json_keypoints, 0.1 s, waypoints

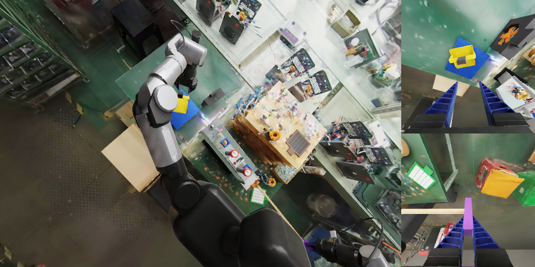R 233 -560 240, -28 2 -96, -7 -100 0, 18. L 322 512 224, -10 -11 -99, 48 -87 5, 53. Camera 75 312 1058, 18 -4 -98, 71 -68 16
{"right": {"points": [266.8, -562.6, 354.9, 234.4, -541.0, 239.8, 231.7, -578.7, 239.8]}, "left": {"points": [333.5, 525.7, 342.4, 339.3, 480.0, 225.7, 303.8, 544.1, 221.9]}}

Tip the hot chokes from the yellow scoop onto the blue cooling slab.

{"right": {"points": [267.1, -562.2, 354.9, 234.0, -549.5, 239.9, 232.5, -569.5, 239.8]}, "left": {"points": [332.5, 532.0, 333.1, 336.5, 490.2, 215.9, 303.6, 547.4, 213.0]}}
